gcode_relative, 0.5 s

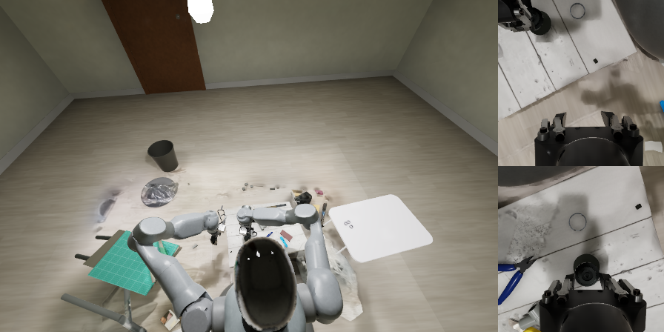R 446 37 31, 0 -1 -100, 24 97 -1, 39. L 419 232 76, 0 0 -100, -94 34 0, 57. Camera -51 26 1340, 65 -3 -76, -9 -100 -3

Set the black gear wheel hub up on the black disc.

T1 G91 G1 X-4.6 Y0.7 Z-13.3 A0.0 B0.0 C0.0 S27.4
T2 G91 G1 X0.0 Y-0.3 Z0.2 A0.0 B0.0 C0.0 S58.3
